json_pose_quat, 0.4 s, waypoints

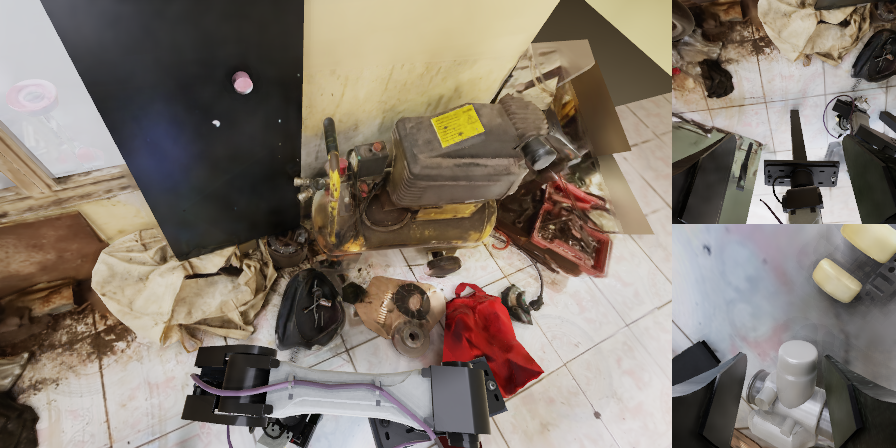R 23 -71 37, -46 -20 -87, 53 72 -45, 62. L 281 277 768, 47 1 -88, 2 -100 0, 87. Camera 54 -5 1014, 42 -25 -87, -26 -95 14
{"right": {"position": [0.023, -0.071, 0.037], "rotation": [0.186, -0.328, -0.908, 0.179], "gripper": 0.062}, "left": {"position": [0.281, 0.277, 0.768], "rotation": [0.003, -0.970, -0.011, -0.242], "gripper": 0.087}}

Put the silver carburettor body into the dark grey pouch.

{"right": {"position": [0.026, -0.065, 0.034], "rotation": [0.184, -0.328, -0.911, 0.166]}}
